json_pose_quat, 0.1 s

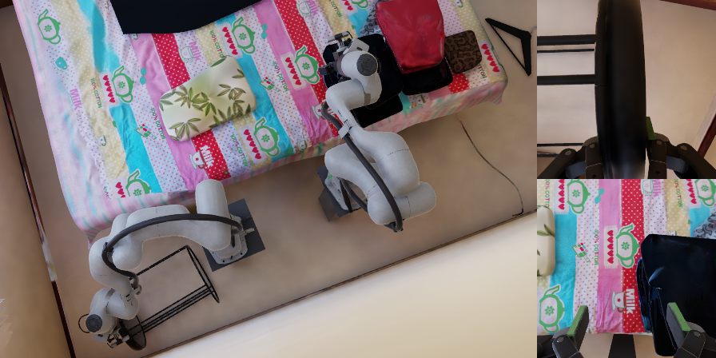R 348 -345 380, 47 -1 -88, -1 -100 0, 91. L -164 878 -269, 1 -2 -100, -14 99 -2, 45. Camera -356 254 2200, 21 -10 -97, -39 -92 1
{"right": {"position": [0.348, -0.345, 0.380], "rotation": [0.003, 0.970, -0.004, 0.242], "gripper": 0.091}, "left": {"position": [-0.164, 0.878, -0.269], "rotation": [0.003, -0.070, 0.997, -0.010], "gripper": 0.045}}

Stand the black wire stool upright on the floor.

{"left": {"position": [-0.148, 0.885, -0.215], "rotation": [0.014, -0.021, 0.999, 0.027], "gripper": 0.004}}
